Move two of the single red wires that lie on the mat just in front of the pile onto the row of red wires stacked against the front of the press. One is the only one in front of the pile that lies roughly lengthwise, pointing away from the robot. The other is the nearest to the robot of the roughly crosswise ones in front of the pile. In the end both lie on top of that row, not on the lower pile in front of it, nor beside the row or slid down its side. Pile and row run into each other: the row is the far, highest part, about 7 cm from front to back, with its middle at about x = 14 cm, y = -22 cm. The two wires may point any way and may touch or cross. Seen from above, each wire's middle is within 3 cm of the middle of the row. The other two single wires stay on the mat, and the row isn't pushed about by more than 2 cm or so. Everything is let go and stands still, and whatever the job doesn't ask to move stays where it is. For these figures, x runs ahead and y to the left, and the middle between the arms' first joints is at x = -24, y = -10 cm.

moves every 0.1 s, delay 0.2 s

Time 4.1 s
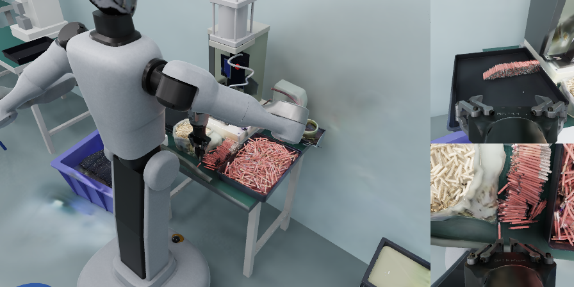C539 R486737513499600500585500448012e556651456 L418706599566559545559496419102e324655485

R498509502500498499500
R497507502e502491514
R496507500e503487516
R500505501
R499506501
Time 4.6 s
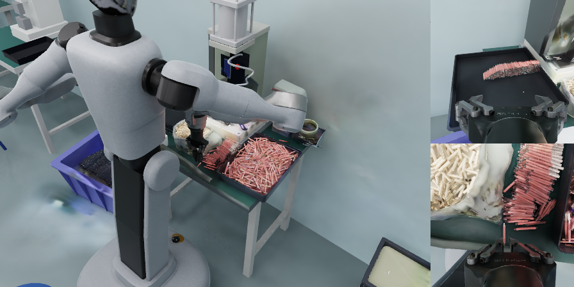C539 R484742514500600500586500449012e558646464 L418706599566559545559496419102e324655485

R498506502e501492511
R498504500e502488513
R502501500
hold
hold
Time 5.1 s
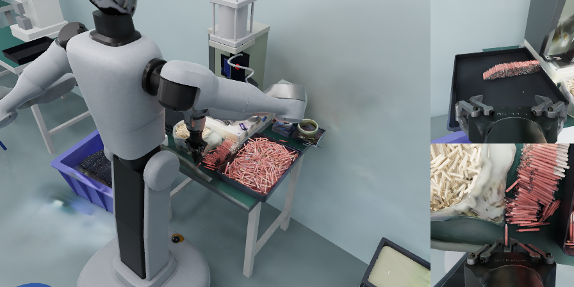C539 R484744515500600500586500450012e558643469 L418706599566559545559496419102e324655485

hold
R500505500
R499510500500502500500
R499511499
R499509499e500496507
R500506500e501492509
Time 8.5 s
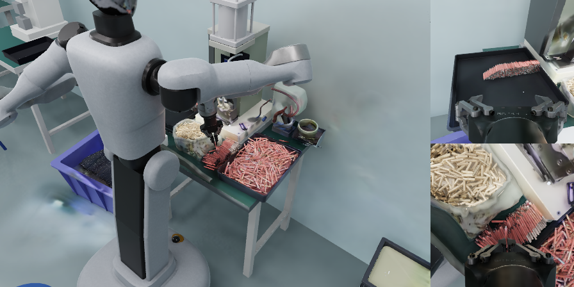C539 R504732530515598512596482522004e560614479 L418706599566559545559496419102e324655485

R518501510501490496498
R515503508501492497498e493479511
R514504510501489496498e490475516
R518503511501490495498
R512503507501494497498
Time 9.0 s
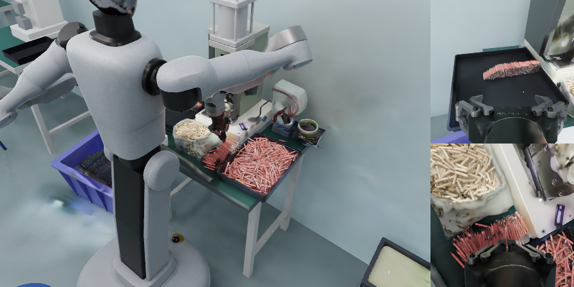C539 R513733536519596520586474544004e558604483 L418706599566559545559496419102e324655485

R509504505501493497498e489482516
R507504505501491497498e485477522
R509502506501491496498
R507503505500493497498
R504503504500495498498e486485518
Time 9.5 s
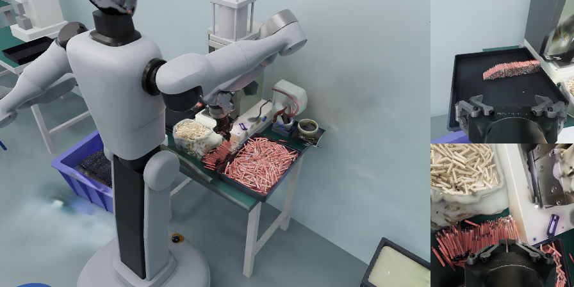C539 R518734540521595525576469556004e553595490 L418706599566559545559496419102e324655485

R504504504e483484521
R505504503
R504504502
R501502501501500500514e494496507
R500502500500500500509e494496506
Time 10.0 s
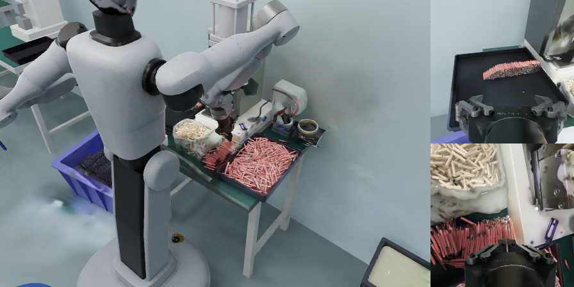C539 R519736541522594526572467561004e548591496 L418706599566559545559496419102e324655485

R501500500500500500506
hold
hold
hold
hold
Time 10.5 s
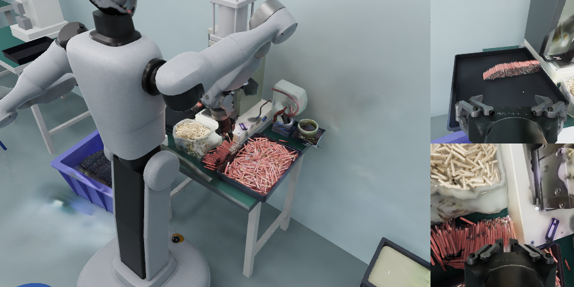C539 R520737541521594526572467561012e547589498 L418706599566559545559496419102e324655485

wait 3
R499493499
R497486497
R487487485496495502500
R478491475493490503500e489479502
R480494475493491503500e488481506
R479500474493492503500
R478504472493491503500
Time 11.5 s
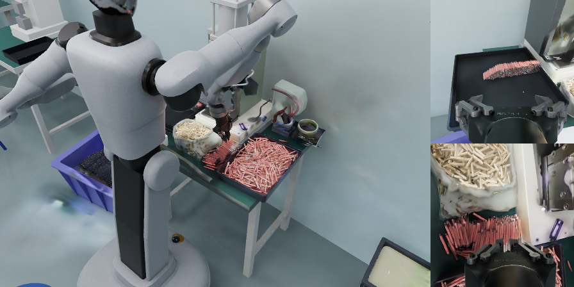C539 R515732536517596522568472567012e545584497 L418706599566559545559496419102e324655485

R475507468492490504500
R484504479495494502500
R485509480495495502500
R482513477494493503500
R481514475493492503500
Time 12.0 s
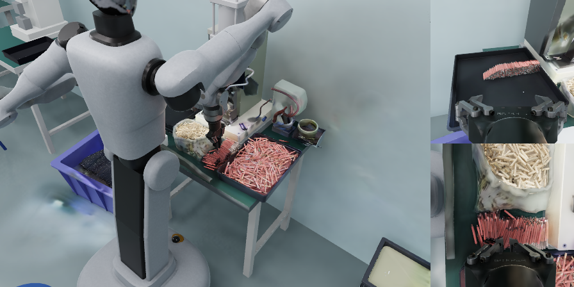C539 R505734525509598515560483578012e542582500 L418706599566559545559496419102e324655485

R485511480494494502500
R491506488497497501500
R494508491497496501500
R494510491496495502500
R494510492496496502500e502510503
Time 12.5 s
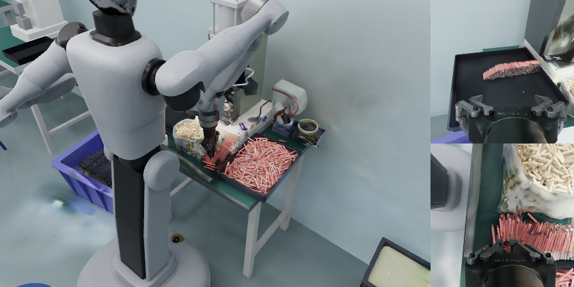C539 R499739517504600507553491584012e541586504 L418706599566559545559496419102e324655485

R496508495497497501500e503510501
R496506495498498501500
R496505497498498501500
R496506496498497501500
R497506496498497501500
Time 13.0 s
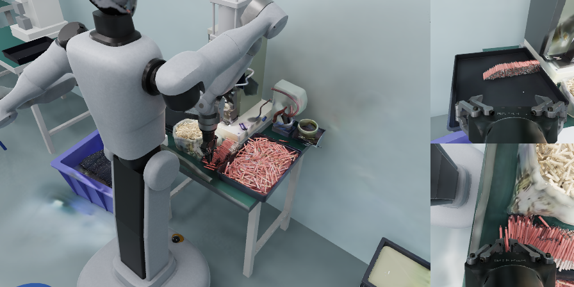C539 R496742514501600502548497588012e541589505 L418706599566559545559496419102e324655485

R497506495498498501500
R498504497e503506499
R498502498e504505498
R498500499
hold
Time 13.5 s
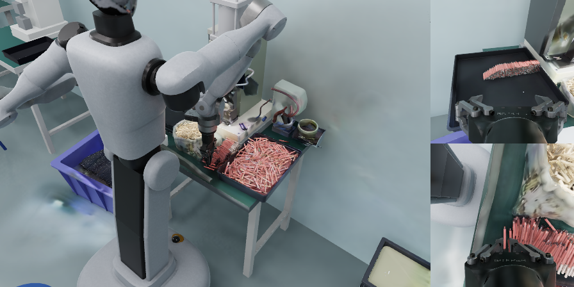C539 R495744513500600500545500589012e541591507 L418706599566559545559496419102e324655485

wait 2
R499505498
R500509496499501500500
R501509497
R502508499
R502506500
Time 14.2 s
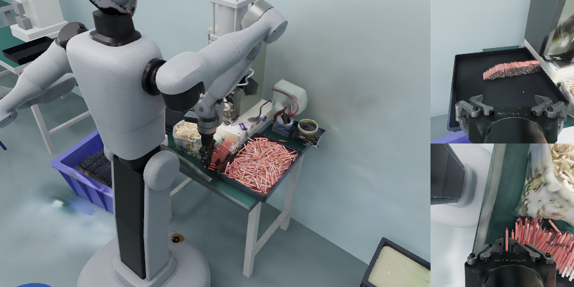C539 R495746512500600499545501589012e542594507 L418706599566559545559496419102e324655485

R501505501
R501503501501500500489
R501501500501500500489e503503498
R501501499500500500494
hold
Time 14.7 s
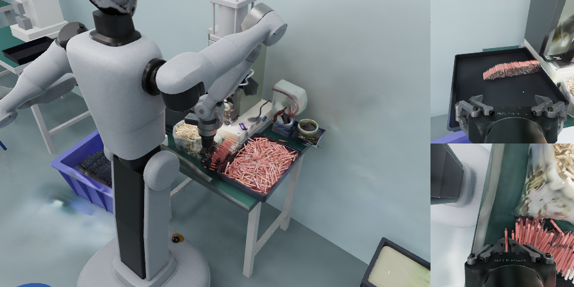C539 R495748512500600500546500589005e542596507 L418706599566559545559496419102e324655485

hold
hold
R499493500
R499487500
R502478503500508500498
R505473505500516500498
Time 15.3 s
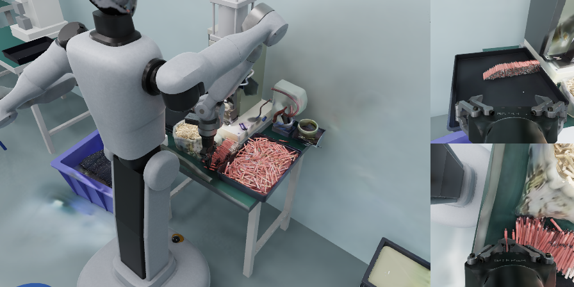C539 R495747512500600499546501589003e543595506 L418706599566559545559496419102e324655485

R504481506501511500498
R501493504501503500498
hold
hold
hold
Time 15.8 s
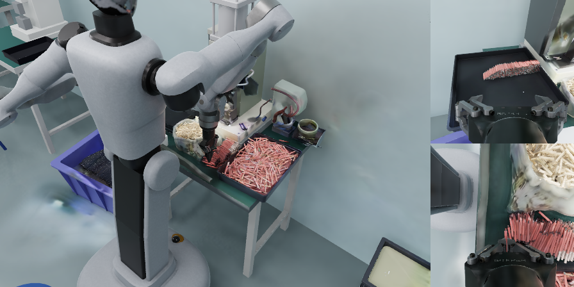C539 R496740513499600499558501582003e545588500 L418706599566559545559496419102e324655485

R509489511505502496498
R516478521509504494498
R518480527509504494498
R520487528508504495498e490481501
R520491527507504496498e488483505
R524496528507503494498
R522501526506503495498
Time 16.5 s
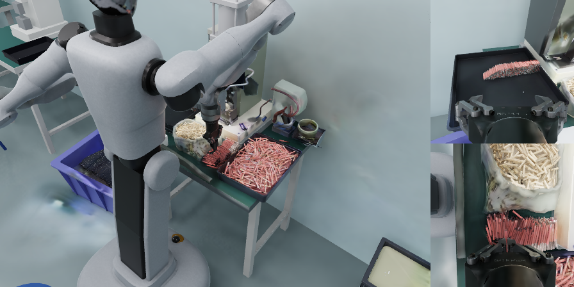C539 R503733524508599512563486577003e544583498 L418706599566559545559496419102e324655485

R518504522505503496498
R514503517504503497498
R510505513504503497498
R509506511505502497498
R506506509504502498498
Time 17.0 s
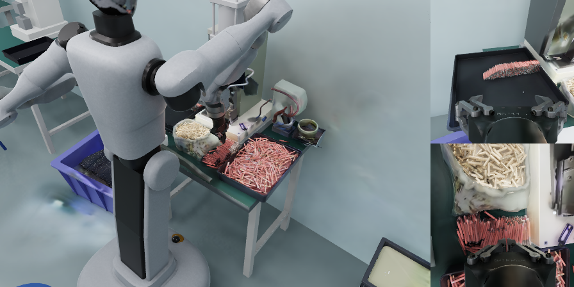C539 R513733534516597520565474571003e543583499 L418706599566559545559496419102e324655485

R506505506503502498498
R505504506502501498498
R504504504502501499498
R504503504
R503505502
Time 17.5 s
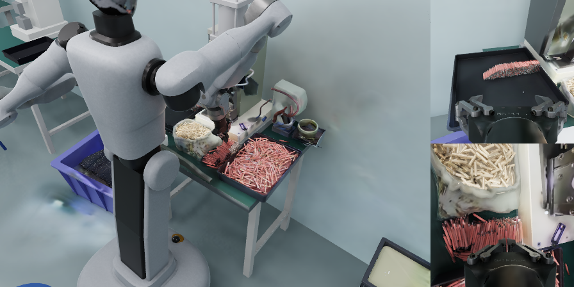C539 R515735538521595525566467568003e543586501 L418706599566559545559496419102e324655485

R503506502
R502505501
R502503501500500499514
R501501500500500499510
R501501500500500500507
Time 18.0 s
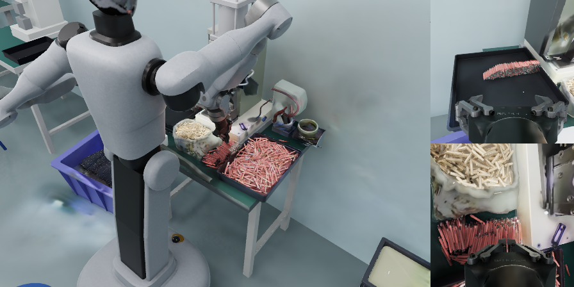C539 R516737539521594526566467567004e544588502 L418706599566559545559496419102e324655485

hold
hold
hold
hold
hold
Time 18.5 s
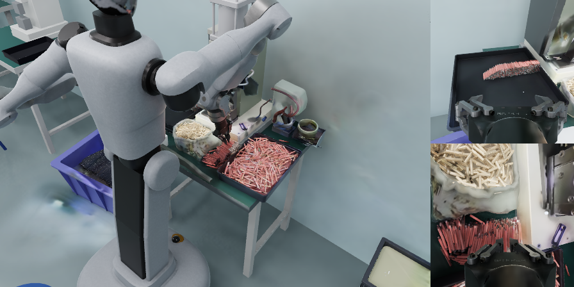C539 R516737539521594526566467567012e543588502 L418706599566559545559496419102e324655485

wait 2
R499493498
R497486497
R492476489
R488469483
R484468475
R481470470
R486482479
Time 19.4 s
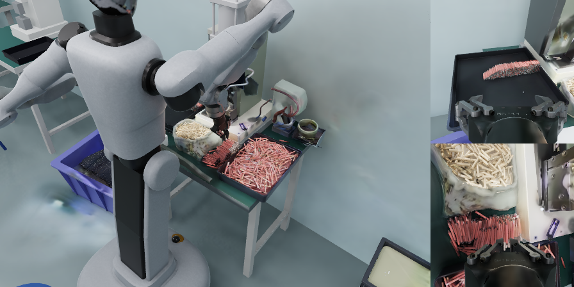C539 R514728534522594526567466567012e543581498 L418706599566559545559496419102e324655485

R493493492e496493500
R499498500e496497503
hold
R499500498
R499500498
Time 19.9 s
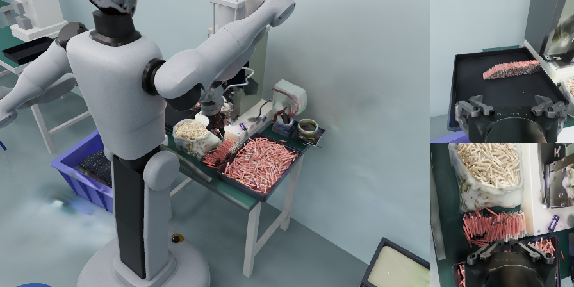C539 R510722528521594526566466567012e543576494 L418706599566559545559496419102e324655485

hold
hold
hold
hold
hold
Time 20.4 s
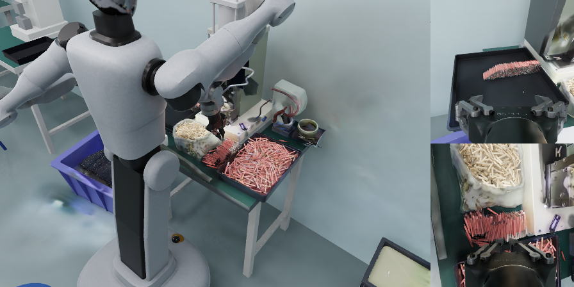C539 R510722528521594526566467567012e543576494 L418706599566559545559496419102e324655485

hold
hold
hold
hold
hold
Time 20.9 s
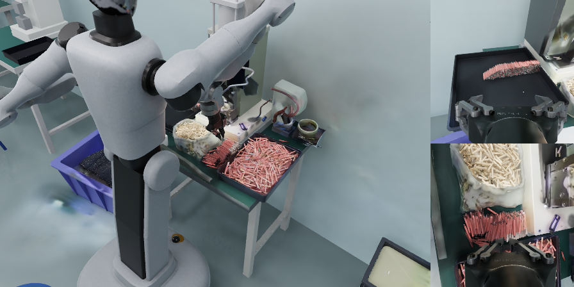C539 R510722528521594526566467567012e542576494 L418706599566559545559496419102e324655485

hold
hold
hold
hold
hold
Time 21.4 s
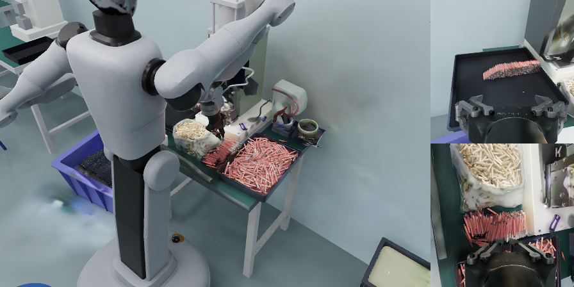C539 R510722528521594526566467567012e542575494 L418706599566559545559496419102e324655485

done
